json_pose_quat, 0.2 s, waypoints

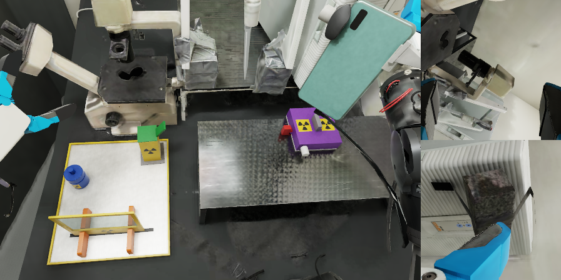R 387 -372 552, 91 -38 -17, 8 -25 96, 108. L 453 265 382, 92 -36 -16, 32 44 84, 125. Camera -3 10 856, 50 -12 -86, -14 -99 6
{"right": {"position": [0.387, -0.372, 0.552], "rotation": [0.497, 0.679, 0.355, 0.408], "gripper": 0.108}, "left": {"position": [0.453, 0.265, 0.382], "rotation": [0.614, 0.486, 0.587, 0.205], "gripper": 0.125}}

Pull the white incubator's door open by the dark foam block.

{"right": {"position": [0.426, -0.375, 0.591], "rotation": [0.571, 0.618, 0.386, 0.379], "gripper": 0.110}}
